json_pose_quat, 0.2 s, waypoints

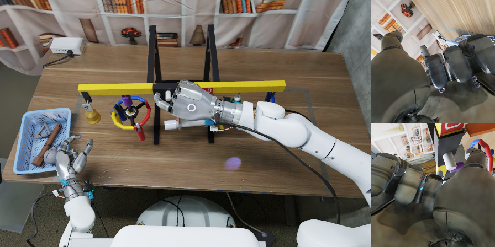R 459 53 363, 77 44 -46, 6 -77 -64, 56, tips -62 -127 238, -60 -193 237, -27 -142 137, -6 -144 132, 16 -145 128. L 424 364 139, 88 -43 -22, 39 90 -21, 41, tips -51 144 228, -50 195 228, -21 153 128, -1 156 123, 20 157 118. Camera 0 -1 1015, 50 1 -87, 2 -100 0
{"right": {"position": [0.459, 0.053, 0.363], "rotation": [0.319, -0.845, 0.120, -0.411], "gripper": 0.056, "thumb": [-0.062, -0.127, 0.238], "index": [-0.060, -0.193, 0.237], "middle": [-0.027, -0.142, 0.137], "ring": [-0.006, -0.144, 0.132], "little": [0.016, -0.145, 0.128]}, "left": {"position": [0.424, 0.364, 0.139], "rotation": [0.590, 0.092, 0.776, -0.206], "gripper": 0.041, "thumb": [-0.051, 0.144, 0.228], "index": [-0.050, 0.195, 0.228], "middle": [-0.021, 0.153, 0.128], "ring": [-0.001, 0.156, 0.123], "little": [0.020, 0.157, 0.118]}}

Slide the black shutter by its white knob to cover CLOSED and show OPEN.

{"right": {"position": [0.464, 0.056, 0.358], "rotation": [0.318, -0.846, 0.119, -0.411], "gripper": 0.060, "thumb": [-0.062, -0.128, 0.238], "index": [-0.059, -0.193, 0.236]}, "left": {"gripper": 0.043, "index": [-0.050, 0.194, 0.228], "middle": [-0.021, 0.153, 0.127]}}
